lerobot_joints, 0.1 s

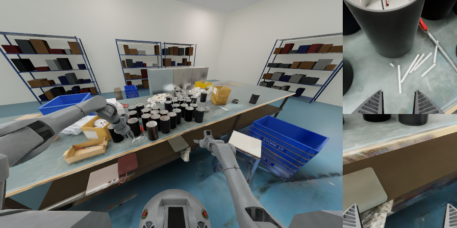R joints -68 0 1 -102 -1 -53 -1, 512 -243 -3, 77 -3 -64, -3 -100 1, 118. L joints 14 59 55 -78 -95 69 25, 479 372 73, 35 -3 -93, -9 -100 0, 43. Base. Camera -114 23 640, 86 0 -50, 0 -100 0
{"right_j1.pos": -68.4, "right_j2.pos": 0.4, "right_j3.pos": 0.7, "right_j4.pos": -102.2, "right_j5.pos": -0.5, "right_j6.pos": -53.4, "right_j7.pos": -1.1, "right_grip.pos": 99, "left_j1.pos": 13.9, "left_j2.pos": 58.7, "left_j3.pos": 54.8, "left_j4.pos": -78.4, "left_j5.pos": -95.5, "left_j6.pos": 68.9, "left_j7.pos": 24.9, "left_grip.pos": 36, "forward.pos": 0.0, "left.pos": 0.0, "turn_left.pos": 0.0}

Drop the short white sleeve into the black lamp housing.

{"right_j1.pos": -68.4, "right_j2.pos": 0.4, "right_j3.pos": 0.7, "right_j4.pos": -102.2, "right_j5.pos": -0.5, "right_j6.pos": -53.4, "right_j7.pos": -1.1, "right_grip.pos": 99, "left_j1.pos": 17.1, "left_j2.pos": 58.1, "left_j3.pos": 55.0, "left_j4.pos": -78.4, "left_j5.pos": -94.2, "left_j6.pos": 63.5, "left_j7.pos": 25.0, "left_grip.pos": 25, "forward.pos": 0.0, "left.pos": 0.0, "turn_left.pos": 0.0}
